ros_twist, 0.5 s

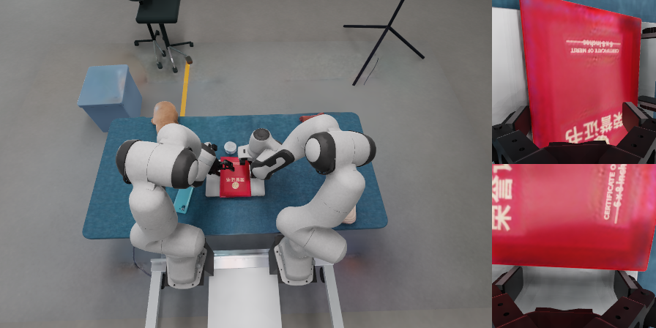R 412 -66 29, 0 10 -100, 100 3 0, 85. L 386 68 52, 1 -56 -83, 0 -83 56, 85. Camera -189 -10 1253, 46 -2 -89, -3 -100 1

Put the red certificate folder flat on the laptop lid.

right_twist: {linear: {x: 0.001, y: -0.055, z: 0.011}, angular: {x: 0.00, y: 0.00, z: 0.00}}
right_gripper: {position: 0.085}
left_twist: {linear: {x: -0.001, y: 0.055, z: 0.011}, angular: {x: 0.00, y: 0.00, z: 0.00}}
left_gripper: {position: 0.085}
